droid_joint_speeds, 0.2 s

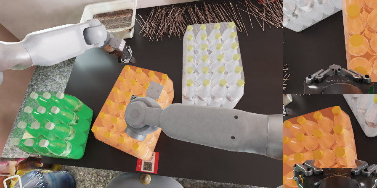R joints 7 43 -69 120 133 20 61, 425 -76 209, 46 14 -88, -34 -89 -31, 101. L joints 154 79 -87 -45 -34 0 42, 679 25 175, 22 -30 -93, -89 33 -32, 0. Camera 154 -211 858, 43 23 -87, 11 -97 -21

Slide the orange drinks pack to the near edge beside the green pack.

[-0.10, 0.12, 0.13, -0.05, -0.07, -0.10, 0.11, 0.00, -0.02, -0.14, 0.01, -0.12, 0.00, 0.07, -0.02, 1.00]
